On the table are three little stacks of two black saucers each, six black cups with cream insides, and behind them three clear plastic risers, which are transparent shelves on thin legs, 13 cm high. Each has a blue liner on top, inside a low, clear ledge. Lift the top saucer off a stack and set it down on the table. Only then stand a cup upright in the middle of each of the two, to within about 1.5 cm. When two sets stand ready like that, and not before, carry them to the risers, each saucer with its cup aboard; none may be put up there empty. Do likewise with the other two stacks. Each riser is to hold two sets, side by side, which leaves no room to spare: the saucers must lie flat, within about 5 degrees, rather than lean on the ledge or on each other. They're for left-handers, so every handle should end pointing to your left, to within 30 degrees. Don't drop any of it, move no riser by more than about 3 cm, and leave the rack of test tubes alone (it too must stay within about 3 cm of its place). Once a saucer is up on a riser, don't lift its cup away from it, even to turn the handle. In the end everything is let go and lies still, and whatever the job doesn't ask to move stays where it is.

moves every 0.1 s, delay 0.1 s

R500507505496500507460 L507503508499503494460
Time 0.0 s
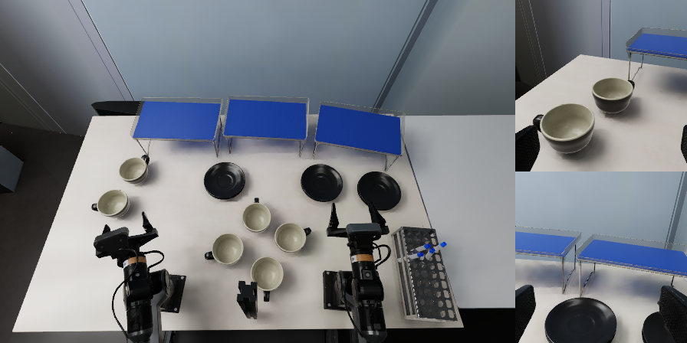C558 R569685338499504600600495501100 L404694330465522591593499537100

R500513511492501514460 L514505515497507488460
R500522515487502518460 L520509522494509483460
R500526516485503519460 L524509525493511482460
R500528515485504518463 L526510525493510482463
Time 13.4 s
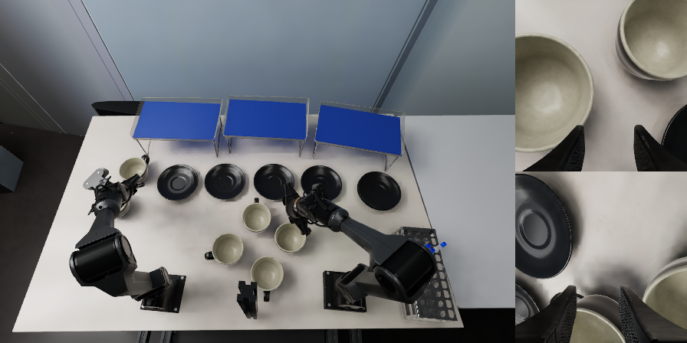C558 R527716348486593533533536413034 L387718364483589542570480569034

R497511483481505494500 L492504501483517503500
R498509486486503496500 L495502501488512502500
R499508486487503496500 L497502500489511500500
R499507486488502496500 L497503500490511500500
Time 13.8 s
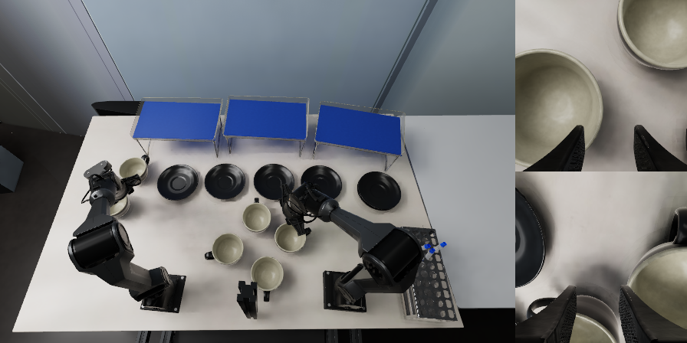C558 R526719345492598520530522407034 L385720364487594530580492559034

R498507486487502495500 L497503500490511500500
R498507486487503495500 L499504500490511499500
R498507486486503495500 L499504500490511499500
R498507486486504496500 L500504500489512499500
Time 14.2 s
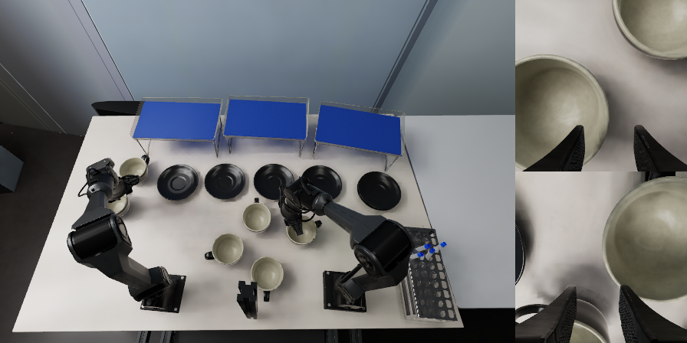C558 R526720343497600508528509405034 L384722364490597520587499549034

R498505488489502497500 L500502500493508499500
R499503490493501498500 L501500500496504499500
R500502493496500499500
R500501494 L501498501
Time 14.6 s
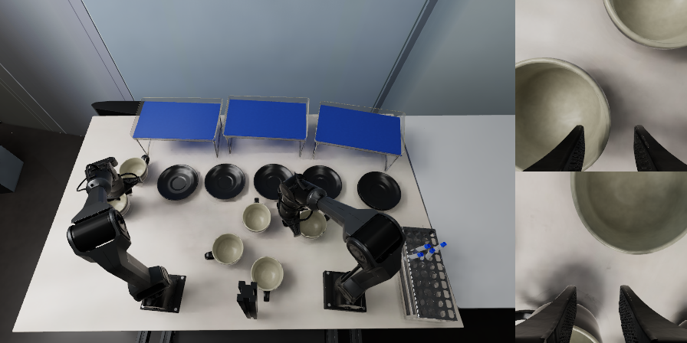C558 R525721341500600501527501404034 L384723364492599515590500543034

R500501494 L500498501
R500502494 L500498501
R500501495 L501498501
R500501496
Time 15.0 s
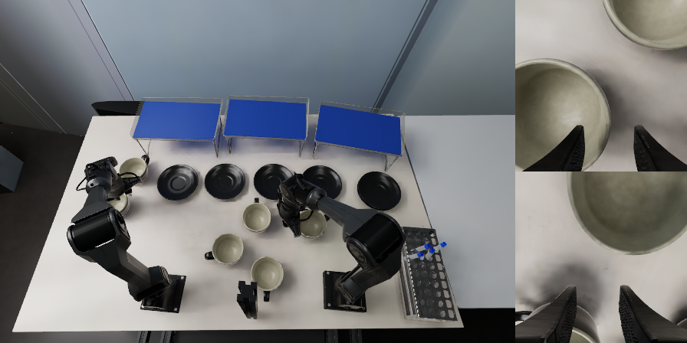C558 R526722340500600500527500404034 L384722364493599515591500542034

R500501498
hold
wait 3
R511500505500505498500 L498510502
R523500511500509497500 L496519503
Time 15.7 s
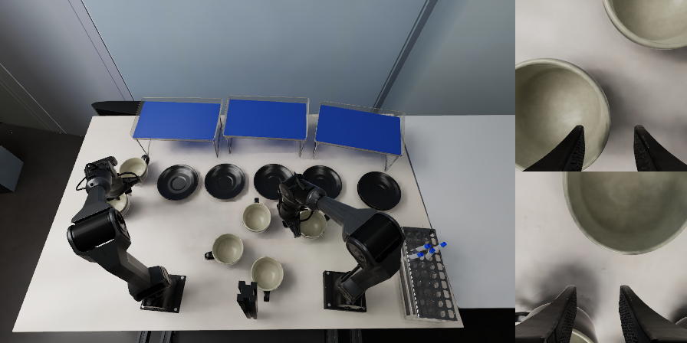C558 R526722340500600499526499403034 L384723364493599514591500542034

R526500513501509496500 L496522504
R526500513501508496500 L497521502
R522501510501505495500 L499516501
R519501509501504495500 L499513500
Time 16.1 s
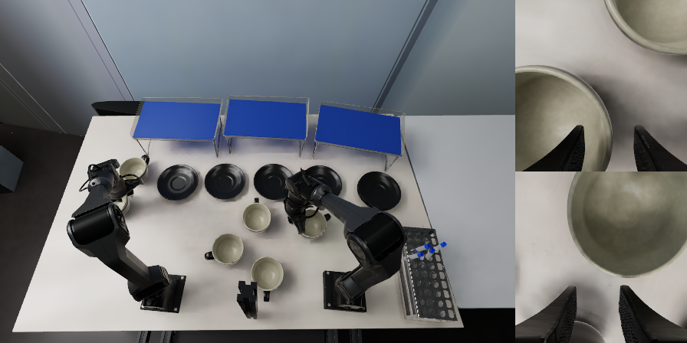C558 R532722344503600499517499402034 L383729365493599514591500542034

R518500508501503495500 L499509500
R517500509501503495500 L499507500
R517499509501503495500 L500505499501500500466
R516499510501503495500 L500504499501500500466
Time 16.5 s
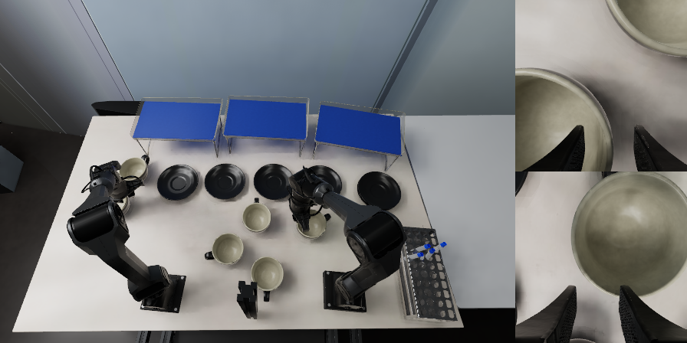C558 R537722345508600499515498401034 L383731365493599514591500542019

R516499510502503496500 L500503499501500500481
R516499510502503496500 L500503499500500500492
R516498510502503495500 L500503499500500500492
R516498510501503495500 L500503499500500500492
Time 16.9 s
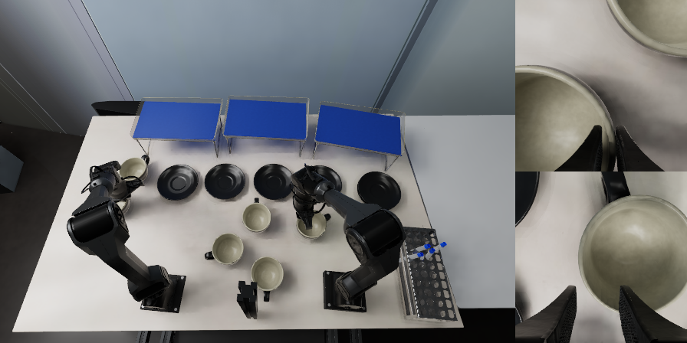C558 R541722348512599500512498401034 L383731365493599515591500542009

R515498510501503495500 L500495499
R514499509501502496500 L500489499
R512499507501502496500 L500486500
R509498506501501498500 L500482500
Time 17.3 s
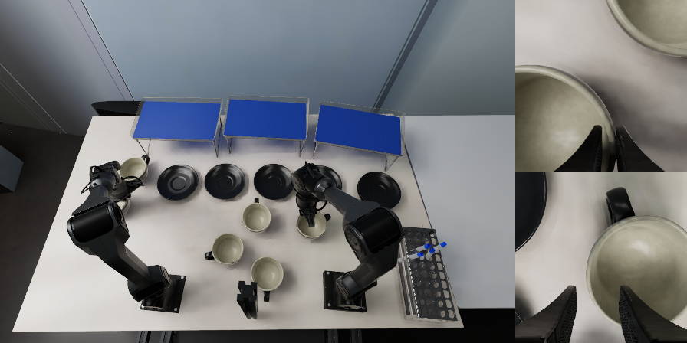C558 R544722349516599500510498401034 L383730365493599514591500542008

R507498505 L499480501
R505498504 L498478502503500502492
R504498504 L496476505504500503493
R504498503 L496475506504500503493
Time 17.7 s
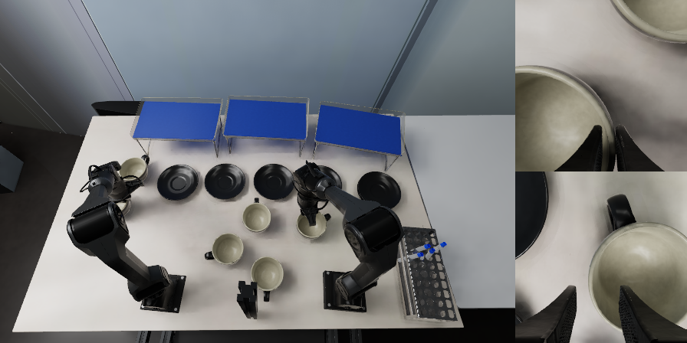C558 R545722350516599500509498400034 L384728364495599512591500542008

R504498503 L496476506504500502493
R503499503 L496478505503500502493
R502499502 L496480505503500502493
L496483505503501503493
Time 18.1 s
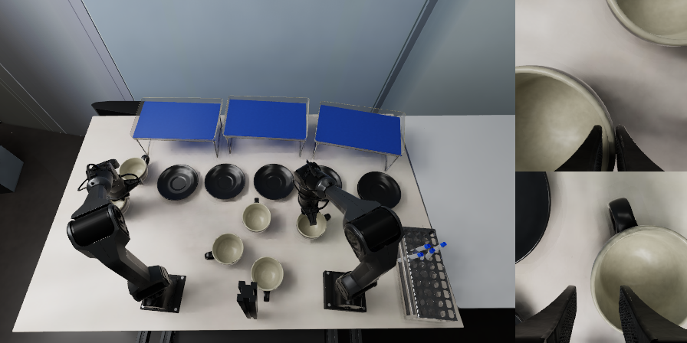C558 R545722351517599500509499400034 L384726364495599512590499543008

L496484505504501503493
L496484505504501503493
L496485505504501503493
L497488504503500502493
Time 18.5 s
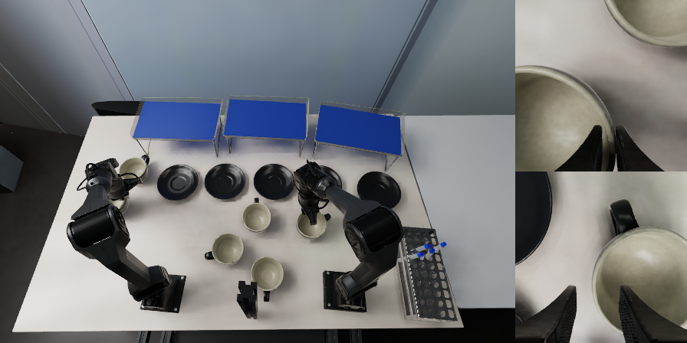C558 R545722351517599500509499400034 L384724364494599514591499542008

L498492503
L499496501
hold
hold
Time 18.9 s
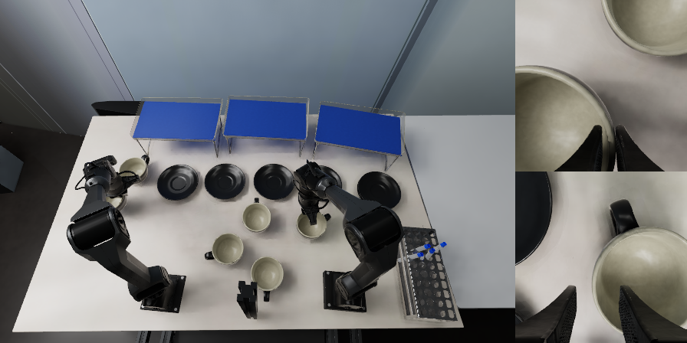C558 R545722351517599500509499400034 L383722365493599515591500542008

hold
R502509501
R503519502
R503523502
R502523501
R501517501
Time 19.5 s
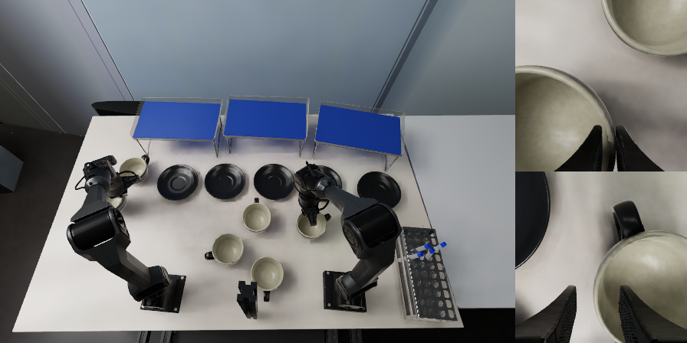C558 R546727351517599500509499400034 L383722365493599515591500542008

R500514500
R500511500
R500509499
R500506499501501500466
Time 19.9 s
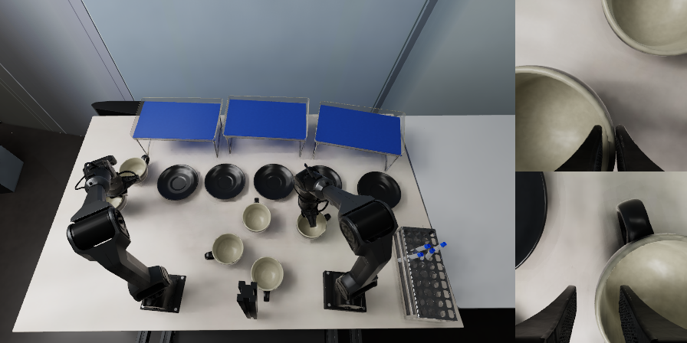C558 R546730352517599500510499400034 L383722365493599515591500542008

R500505499501501500466
R500504499500501500481
R499504499500500500494
R499504499500500500494
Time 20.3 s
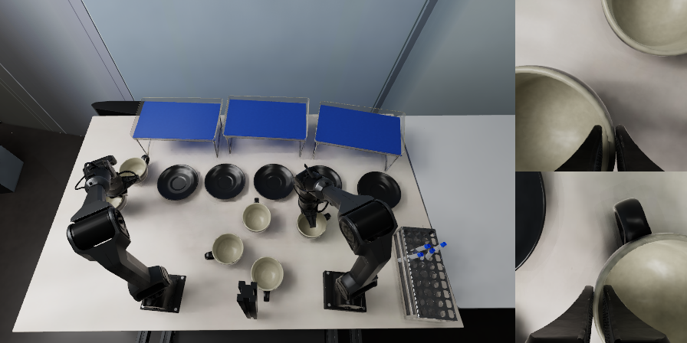C558 R547730351517599501509499400007 L383722365493599515591500542008

R499503499500500500494
R500494499
R500485499
R499476499
R500467499
R499471500
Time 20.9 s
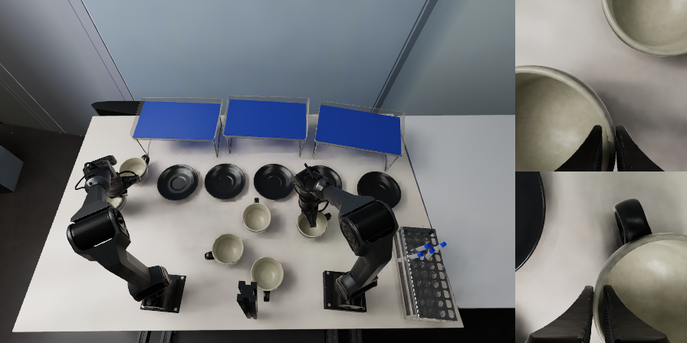C558 R547727351518598500508499400007 L383722365493599515591500542008

R499480500
R499487499
R498490500
R498490500
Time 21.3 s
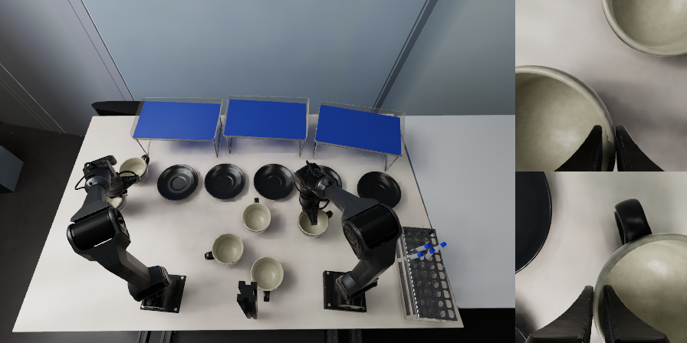C558 R547724351518598500508499400007 L383722365493599515591500542008

R498490500
R499492500
R499495500
R500498500
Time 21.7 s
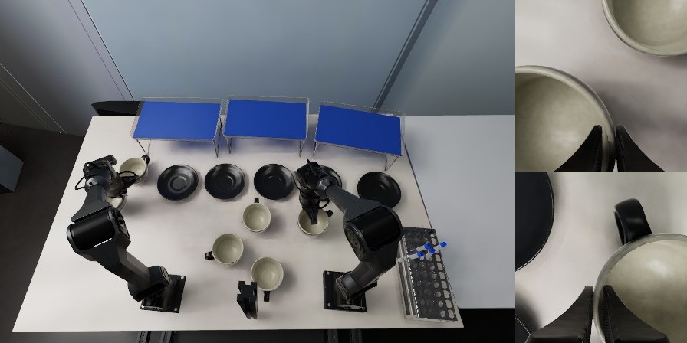C558 R546722351518598500509499400007 L383722365493599515591500542008

hold
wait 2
R496499503500492500494 L508495502500503500493
R491498505500484500494 L516489505500505500493
R486498507500477500494 L527486509500507500493
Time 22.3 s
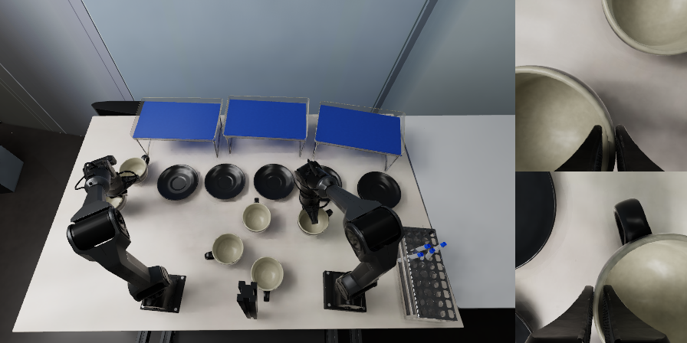C558 R546721352517599501514499401007 L384721365493599515591500541008

R483498509501475499494 L536486513500508500493
R482499511501474499494 L541489515500508500493
R482499512501474499494 L543491515499508500493
R482500513501473499494 L543494514499507500493
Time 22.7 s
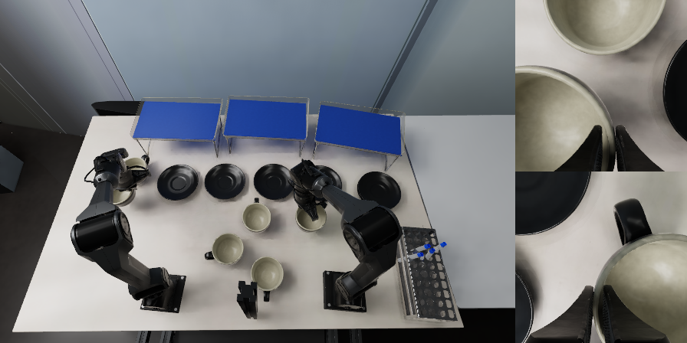C558 R540720354515599506541499409007 L396716370494599516595500533008

R482500513501473499494 L543495514500507500493
R482500514501473499494 L542498514500507500493
R481500514501473499494 L542500514499507499493
R481500513502473499494 L542503514499508500493
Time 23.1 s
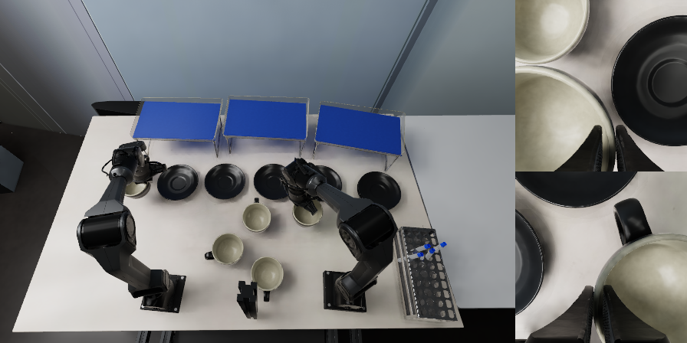C558 R535719357513599509565499424007 L409714376496598518597500525008

R482500512502473499494 L543507514498508500493
R482500512502473499494 L543510513498508500493
R483500512502473499494 L542512513498507500493
R483500512502473499494 L540515512498507500493
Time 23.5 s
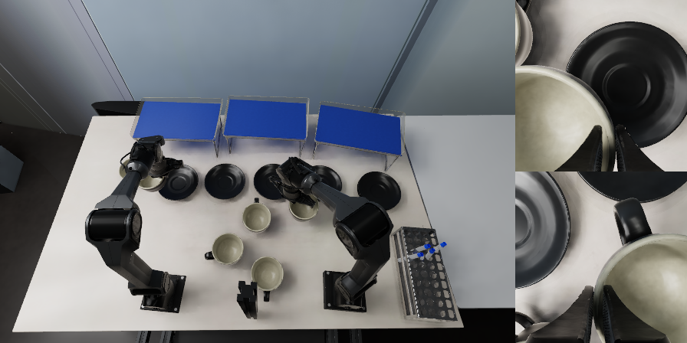C558 R529718359509599512584499445007 L422715381497598518599500517008

R483500512502473499494 L538518512498507500493
R483500511502473500494 L532521510499508500493
R483500511502473500494 L527523509500508500493
R483501511502473501494 L519522506500507500493
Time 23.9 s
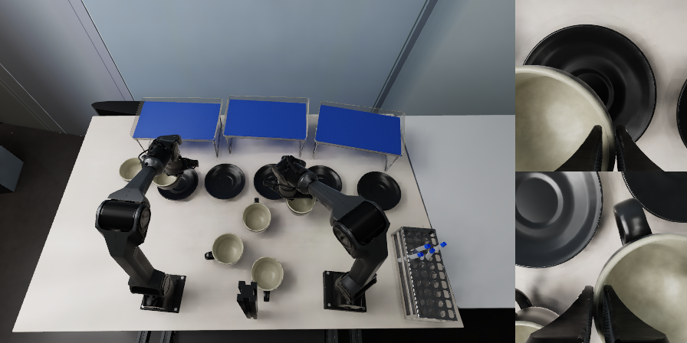C558 R526717361507599514596498471007 L433720384499599517600500509008

R482500510502473501494 L513522503500506500493
R483500510502473501494 L507520500499505501493
R483500510502473501494 L505519499499504501493
R484500511503473501494 L504516499499503501493
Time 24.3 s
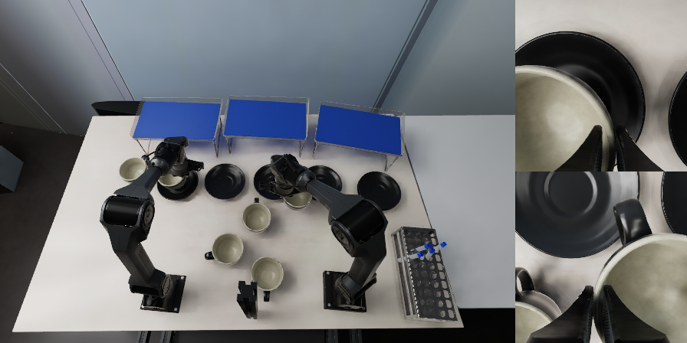C558 R522717362502599514600498500007 L435724385499598517600500506008

R485500511503473501494 L504514499499503500493
R485500512503474501494 L504512498
R486500512503474501494 L504511498
R488500513503474501494 L504511497
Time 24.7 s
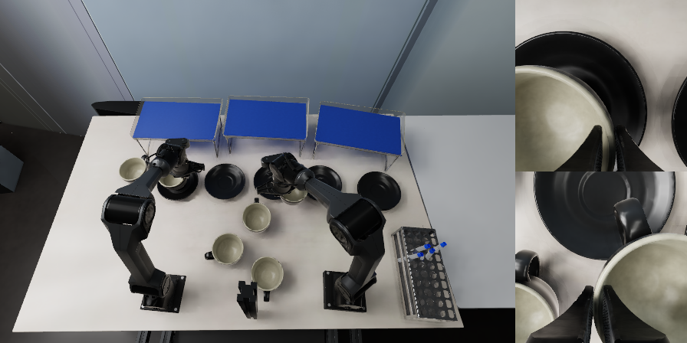C558 R519717364497599514596499529007 L435726386499598518600500505008

R489500514503474502494 L504510497
R490500515503474502494 L504509497
R490500515503475502494 L504509497
R491501515503475502494 L504508498
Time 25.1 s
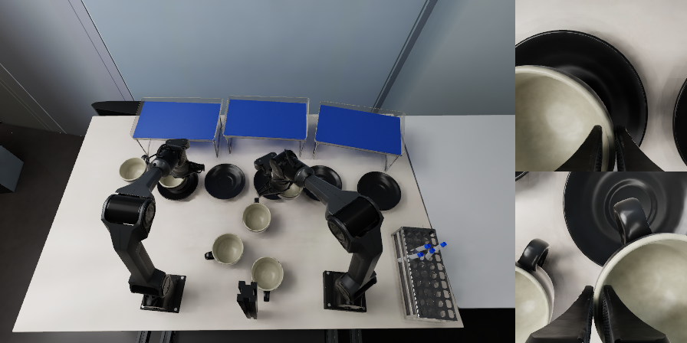C558 R517717366493599511583500555007 L435727385499598518600500505008

R491501515503475502494 L503507498
R492502516504475502494 L502504498
R493502516504475502494 L502502499
R494503516503475501494 L502501499
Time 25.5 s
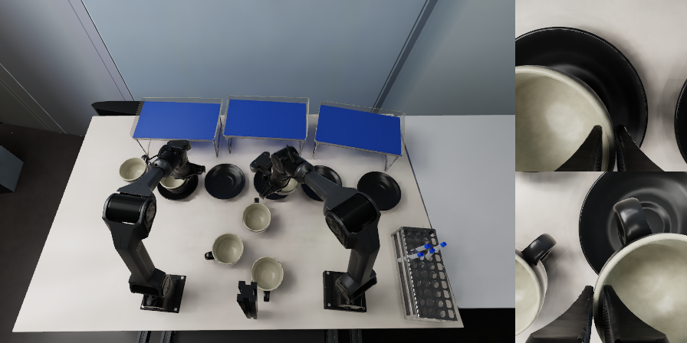C558 R516718368489599508564501577007 L435728385499599517600500503008

R495503516503475501494
R497504514503475501494
R498505512503475502494
R500506511503475502494
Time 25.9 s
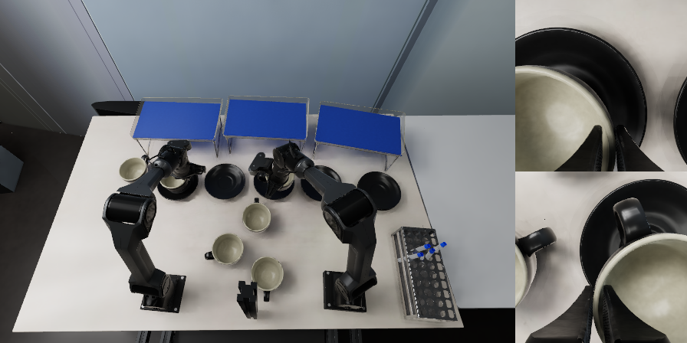C558 R516720371486599504540502592007 L435728385499599517600500503008

R500507510503475501494
R502507509503475501494
R503507508502476501494
R503507508502478502494
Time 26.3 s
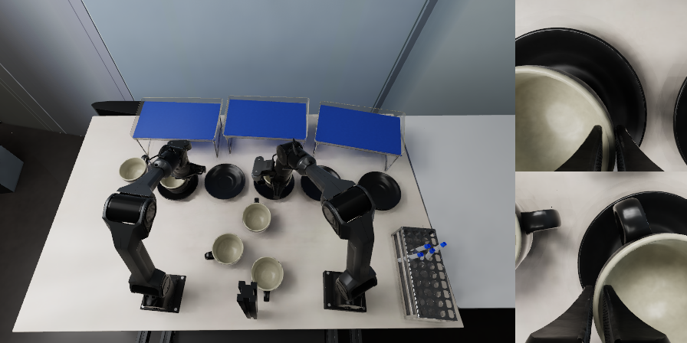C558 R518722372485599499512502599007 L435728385499599517600500503008

R502507507502482502494
R500505507503488502494
R499505506503493501494
R498507506503496501494
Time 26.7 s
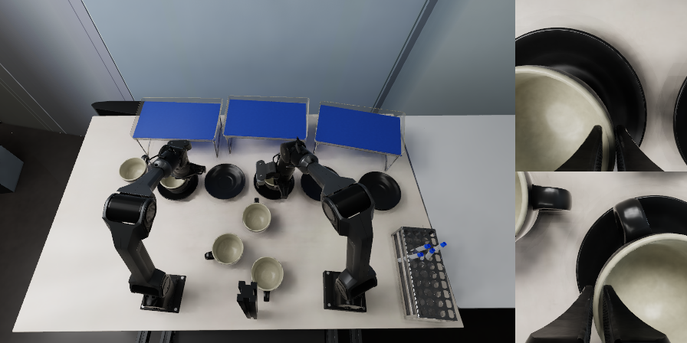C558 R519724372484599497494503600007 L435728385499599517600500503008

R498508506502498501494
R498508506
R498507506503501502494
R498506506503501502494
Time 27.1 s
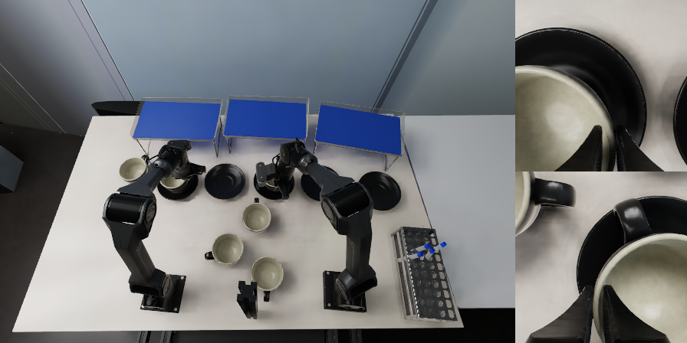C558 R519726372485599495492503600007 L435728385499599517600500503008

R498505506502501502494
R497503507502501502494
R497502507503502501494
R497501507503502501494
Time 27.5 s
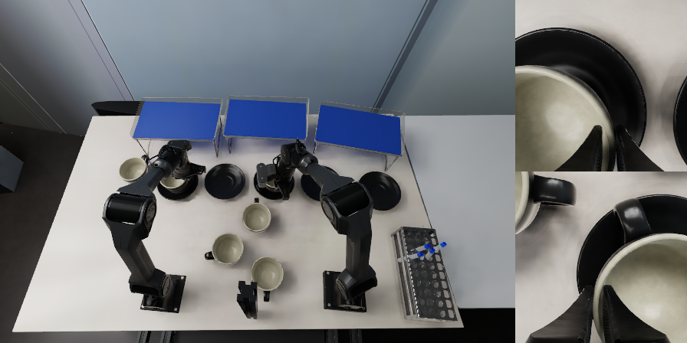C558 R520727372485599495491504600007 L435728385499599517600500503008

R497501507503502501494
R497501507503501501494
R497501506503501501494
R498501504
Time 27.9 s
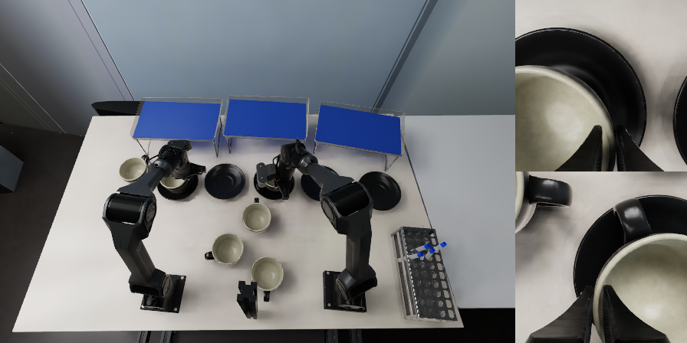C558 R519727373484599497492502600007 L435728385499599517600500503008

R498500502
hold
hold
hold
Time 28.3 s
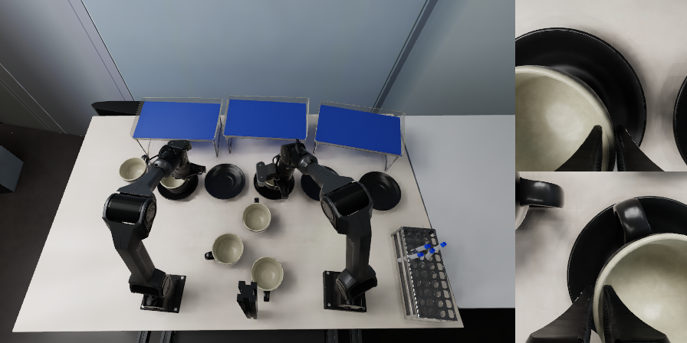C558 R519727374483599498493501600007 L435728385499599517600500503008

R500501499499500500522 L500500500499500500521
R500501499499500500522 L499500500499500500521
R500501499499500500515 L499500500499500500515
R500501498
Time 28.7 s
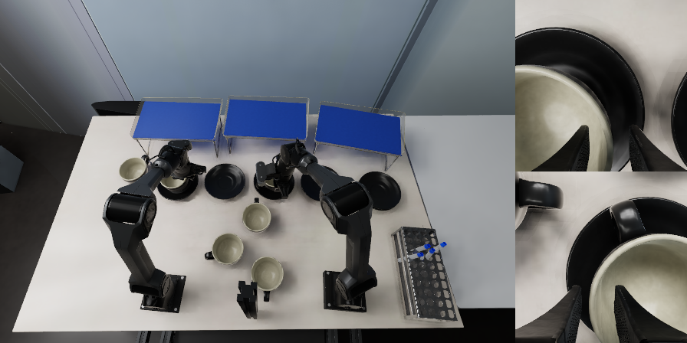C558 R519727374483599499493500600028 L436728385500599517600500503028

R500501498
R500501498
R501501498 L498500501
R500498498 L499497502
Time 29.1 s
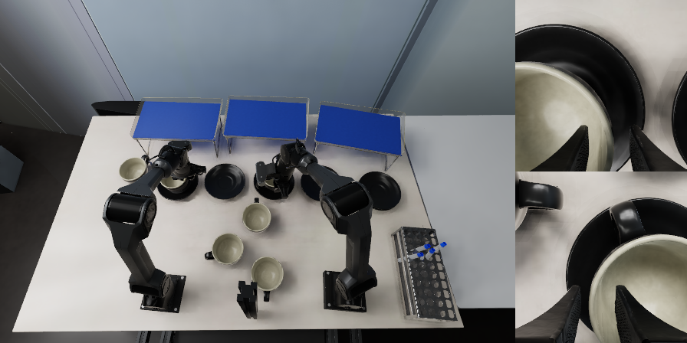C558 R519727374483599499493500600028 L436728385499599516600500503028

R500495499 L499495502
R500486495 L497487502
R499478490 L496481501
R498477477499501499507 L487477501501501500506
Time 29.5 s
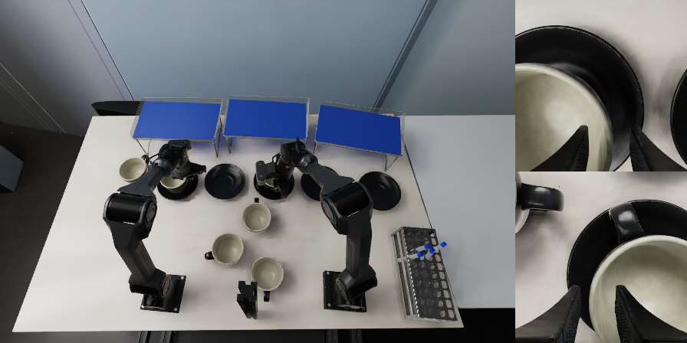C558 R518724373483598498493501600028 L436726385499599515600500503028

R496480466498502498507 L478475501501502500506
R498488468498502497500 L478480502
R499496463497502497500 L474486501501504501500
R499500460497502497500 L469489501501504500500
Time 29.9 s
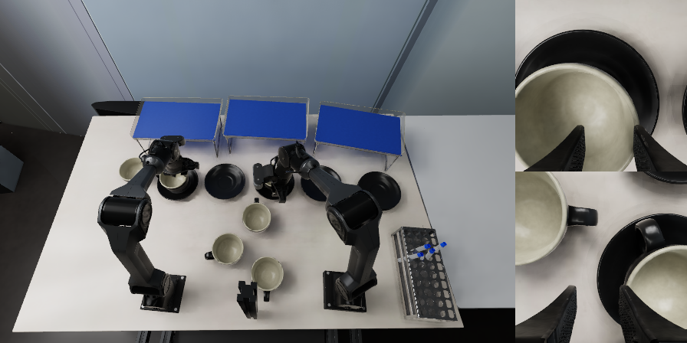C558 R516718364483599498495502600034 L429721385500599514600500500033

R499501457498502496500 L465490501500505500500
R498501457499501496500 L463492502500505500500
R497502457500501497500 L463493502501506500500
R497502458500500498500 L463495502501506500500
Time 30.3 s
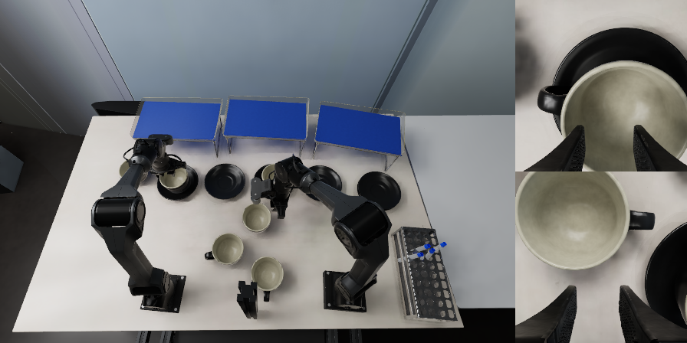C558 R515718348486599495497505600034 L417720385501599513600500495033

R497503459500500498500 L466497501500507499500
R497503459501499498500 L469498501500508499500
R498503461501498498500 L473500500500508499500
R498504461 L478500500500512499500
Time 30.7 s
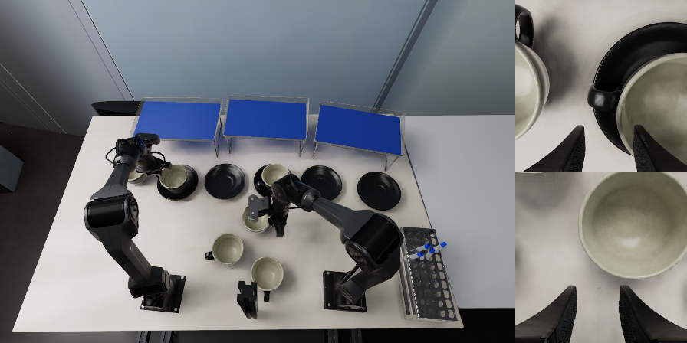C558 R514718334488599494496506600034 L407719385503599513599498488033

R498504461502500498500 L481500500500516499500
R499504469502503499500 L484500501501519498500
R500504476503506500500 L486501501501520498500
R500503483503508501500 L487501501502521497500
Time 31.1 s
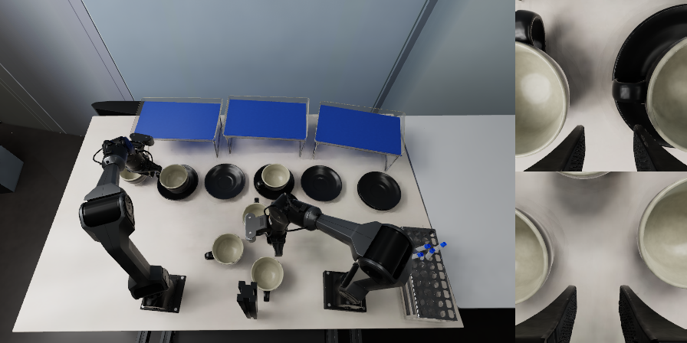C558 R513719322489599495498505600034 L401719385508599513595496469033

R500503487503509501500 L488501500503521497500
R500503488503509501500 L488501500504521497500
R500503488503509501500 L488501501505521497500
R500504488503509502500 L488501501505521497500
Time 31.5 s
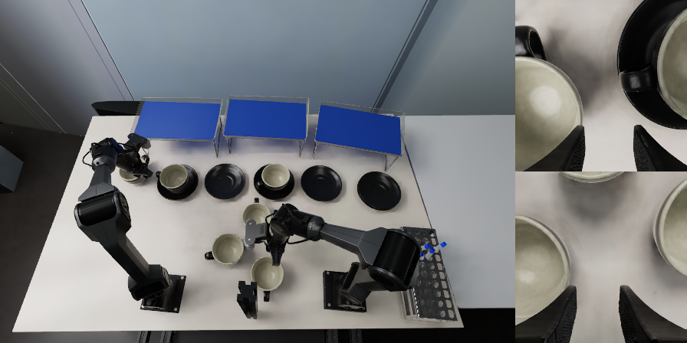C558 R512719317487599499508502600034 L396720385514598515585495448033

R500504488503509502500 L488501500506521497500
R501503493502506501500 L493501500504514498500
R501503494502505501500 L494501500504512498500
R501503495502504501500 L494501501504511498500
